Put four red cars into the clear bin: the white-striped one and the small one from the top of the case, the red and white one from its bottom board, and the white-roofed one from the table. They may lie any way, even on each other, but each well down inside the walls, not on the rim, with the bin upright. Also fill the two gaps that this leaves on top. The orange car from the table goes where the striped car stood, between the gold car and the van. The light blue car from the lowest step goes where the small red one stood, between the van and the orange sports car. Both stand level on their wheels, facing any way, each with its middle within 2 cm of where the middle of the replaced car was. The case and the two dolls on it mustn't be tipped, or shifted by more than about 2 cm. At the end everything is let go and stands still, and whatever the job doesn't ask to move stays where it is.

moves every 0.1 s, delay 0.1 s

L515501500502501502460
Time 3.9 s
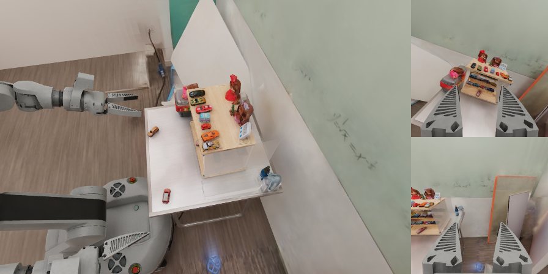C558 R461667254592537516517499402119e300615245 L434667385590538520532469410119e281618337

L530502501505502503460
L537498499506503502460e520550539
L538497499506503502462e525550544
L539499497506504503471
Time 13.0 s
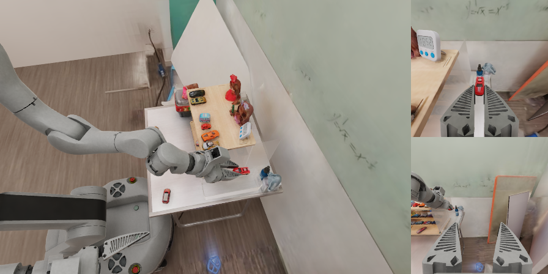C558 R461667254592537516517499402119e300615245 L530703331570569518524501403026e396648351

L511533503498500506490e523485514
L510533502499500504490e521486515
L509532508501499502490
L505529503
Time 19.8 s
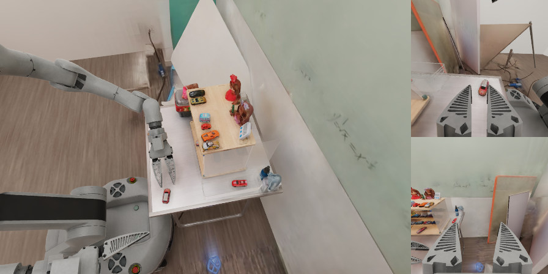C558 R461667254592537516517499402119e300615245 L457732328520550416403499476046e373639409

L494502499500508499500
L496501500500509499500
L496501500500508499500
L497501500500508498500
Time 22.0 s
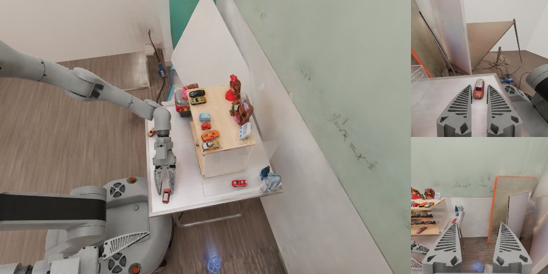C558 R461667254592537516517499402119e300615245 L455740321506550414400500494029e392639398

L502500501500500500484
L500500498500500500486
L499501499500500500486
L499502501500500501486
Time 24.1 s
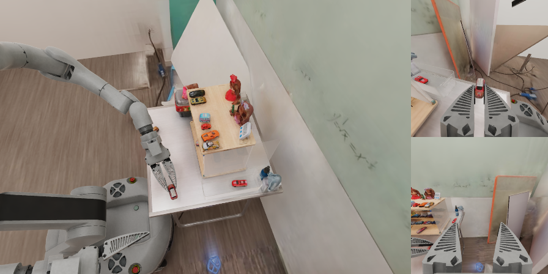C558 R461667254592537516517499402119e300615245 L464723320544553427415498448027e363632417

L500497496501481503490
L501497496501481503490
L501497495501481503490e477516489
L502496494501480503490e478521483
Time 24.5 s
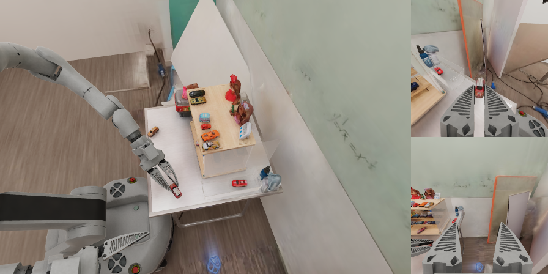C558 R461667254592537516517499402119e300615245 L467721321561556444433498426027e354635416

L501496491500480503490
L503494492500481503490
L506493493500481503490
L508493493500480502490
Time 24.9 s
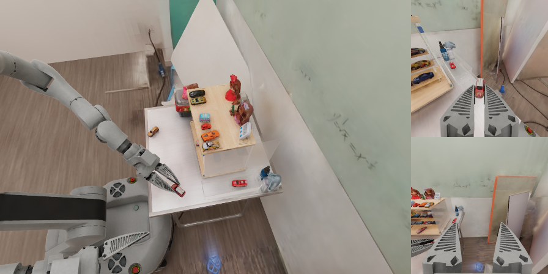C558 R461667254592537516517499402119e300615245 L469720320572560464457498410027e348645406

L509492493500480502490
L508493492500481503490
L511492493500481503490
L513492493500480503490e502527438
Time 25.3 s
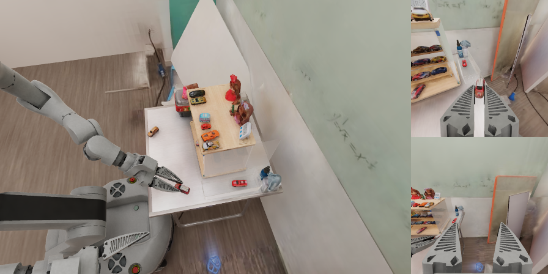C558 R461667254592537516517499402119e300615245 L473717321577562487485499401027e347656389

L517493495500480503490e506523432
L518493493499480504490
L526493497499483505490
L534492499499486505490
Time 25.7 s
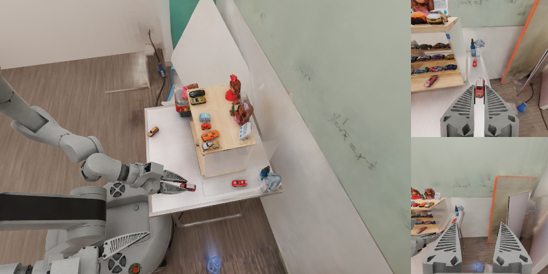C558 R461667254592537516517499402119e300615245 L480716321574567509512500401027e352662366

L530493501499490503490e523498449
L530494500499495503490e522496460
L530500499497498505490
L538496505498499505490
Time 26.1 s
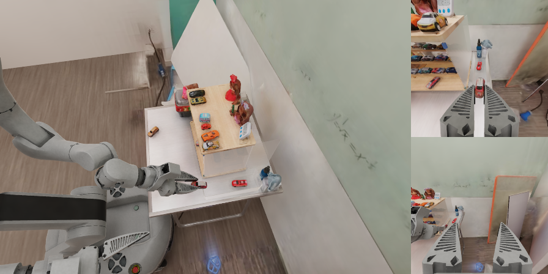C558 R461667254592537516517499402119e300615245 L493715324568571516522501402027e363661352

L529495502499500503490
L529494502499500502490
L532498505499500504490
L538496506498500504490
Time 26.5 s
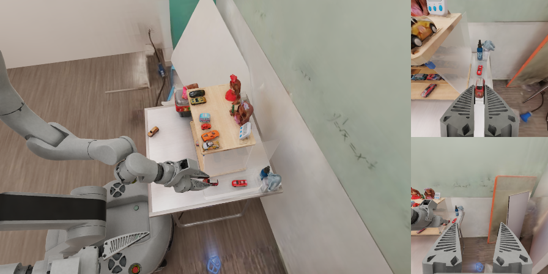C558 R461667254592537516517499402119e300615245 L504715327564575516523501403027e376658350

L529495502498500503490
L524506502
L524519503499500502490
L523519507500499502490
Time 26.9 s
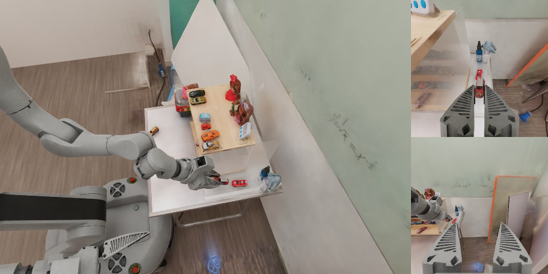C558 R461667254592537516517499402119e300615245 L514719328560578514523500403027e388653351

L515522505
L508529503
L503521503
L502516502
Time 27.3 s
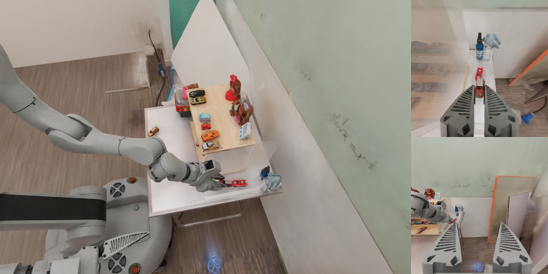C558 R461667254592537516517499402119e300615245 L517729329559579515523500403027e393651353

L503518500e506497509
L502514501e505498509
L503504506
L503498502500500499514
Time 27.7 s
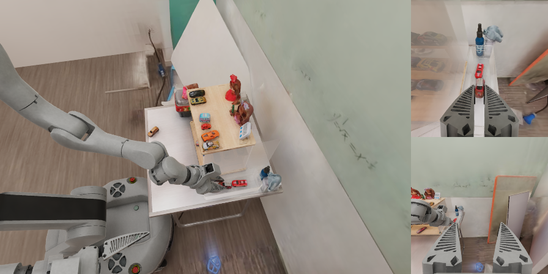C558 R461667254592537516517499402119e300615245 L518734329560579515523501403027e394650355

L502498500500500500506
L502498499
L501499498
hold
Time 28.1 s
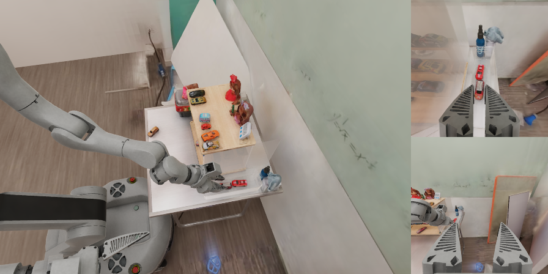C558 R461667254592537516517499402119e300615245 L518733330560579515523501403032e394650355

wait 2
L499486500
L499473500
L493459498
L486451496
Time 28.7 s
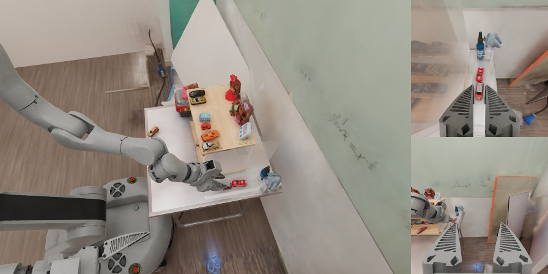C558 R461667254592537516517499402119e300615245 L517723330560579515523501403032e393651354

L489469496
L495491497
L498501500
hold
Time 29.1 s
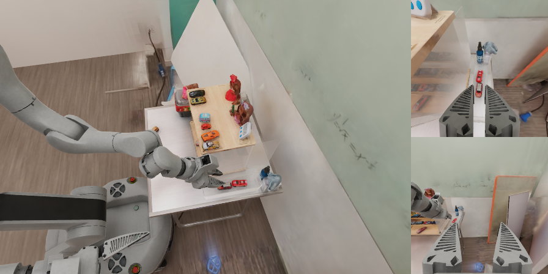C558 R461667254592537516517499402119e300615245 L515716328560579515523501403032e389653352

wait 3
L485500497500501496500
L471500493501502492500
L463503493502501490500
L462504495502501490500
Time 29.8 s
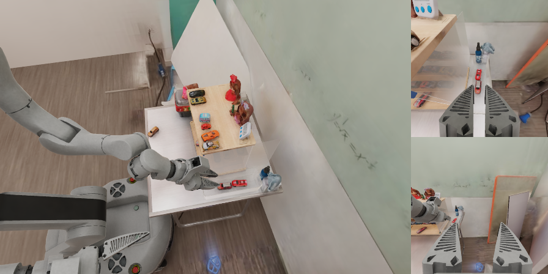C558 R461667254592537516517499402119e300615245 L506714326567573514521500402032e377658354

L461504495502502491500
L461504496502502491500e442511504
L464505508502503491516e443507512
L465508515501504493516
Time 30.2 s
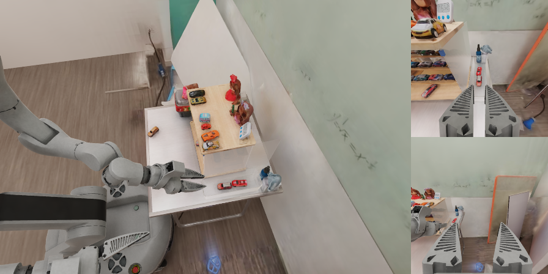C558 R461667254592537516517499402119e300615245 L492715325577563513518500402039e357662359

L470506522502504493509
L480505526501505495500
L488505533501505497500
L493504537501505498500
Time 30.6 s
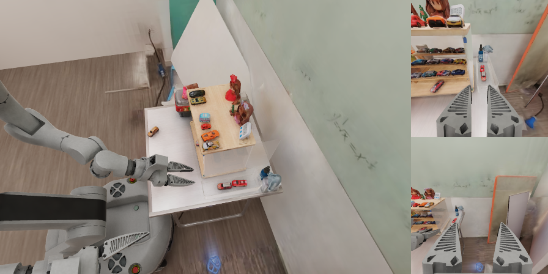C558 R461667254592537516517499402119e300615245 L484717336581557510512500401047e342661371

L493504535500505498500
L493504536500505498500
L493504535500505498500
L494504535501506498500
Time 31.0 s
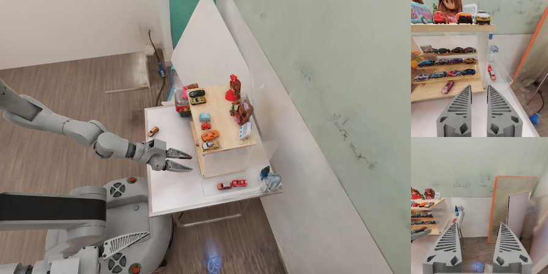C558 R461667254592537516517499402119e300615245 L482719351583556504505499400047e336657384

L494504535501506498500
L494504536501505498500e484485521
L493506535500505499500e485485518
L492507534500505499500
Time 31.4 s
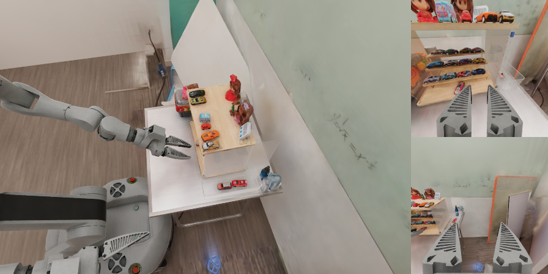C558 R461667254592537516517499402119e300615245 L480720365584554498498500400047e330650394

L493506535500505498500
L495507535501505498500
L496508535501505499500
L498507532500505499500
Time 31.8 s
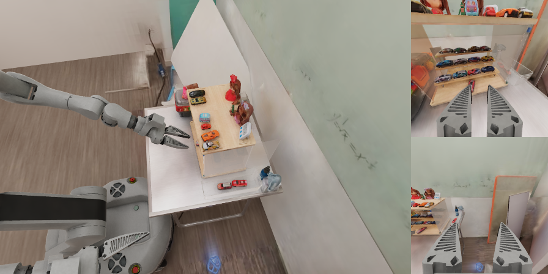C558 R461667254592537516517499402119e300615245 L478723379585552492491500400047e328645401

L499504522500504499500
L506507510501503499500
L513509503
L515508501500502498500
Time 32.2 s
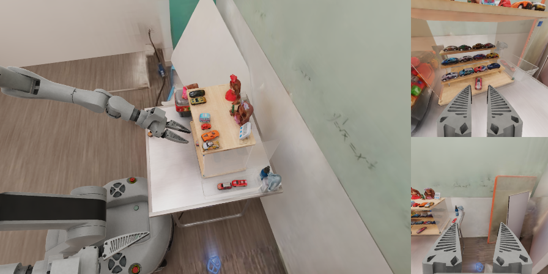C558 R461667254592537516517499402119e300615245 L479727385585552489487500401047e330643404

L513505501
L511504501
L509503500500502499500
L507502499
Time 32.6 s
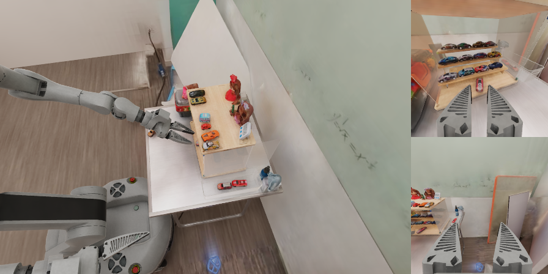C558 R461667254592537516517499402119e300615245 L483729385585551487486499401047e334645404

L506502500
L506502499
L506502499
L506501498501502499500
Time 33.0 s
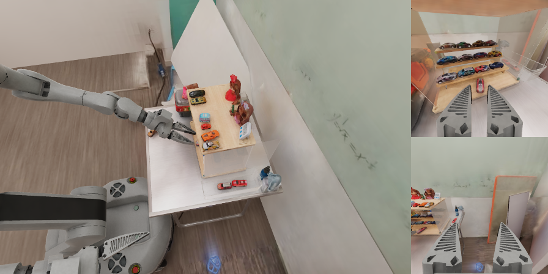C558 R461667254592537516517499402119e300615245 L485731386585551487485500401047e336645404

L504500498
L503499499
L501499499
L501499498
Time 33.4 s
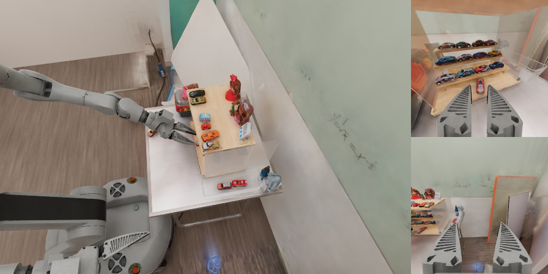C558 R461667254592537516517499402119e300615245 L485731386585551486484500401047e337646404

L501499498
L501499498
hold
hold
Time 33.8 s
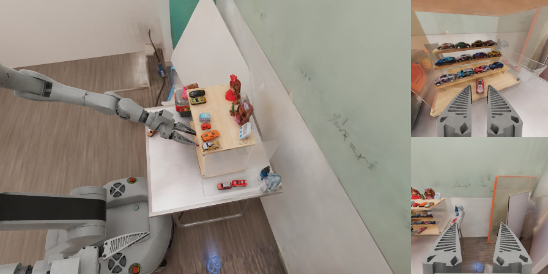C558 R461667254592537516517499402119e300615245 L486731385585550486484500401047e338646404

hold
L507506498500499500500
L514513496
L519515497
L521514499
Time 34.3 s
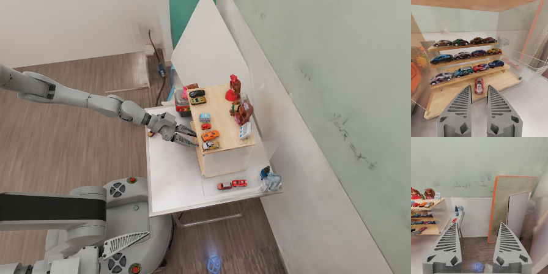C558 R461667254592537516517499402119e300615245 L489736384585551487484501401047e342648403

L514507499
L507500500
L501499500499499499466
L500500499499499499466
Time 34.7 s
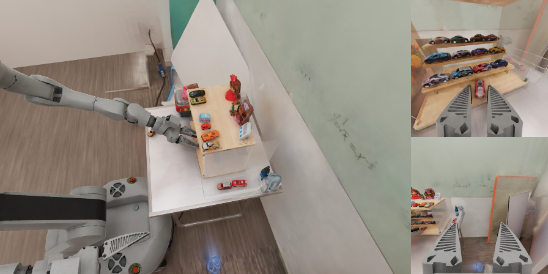C558 R461667254592537516517499402119e300615245 L493737384586550487484500401029e346649401

L500501500500499500484
L500501501500500500486
L499501500500500500486
L499501500500500500486
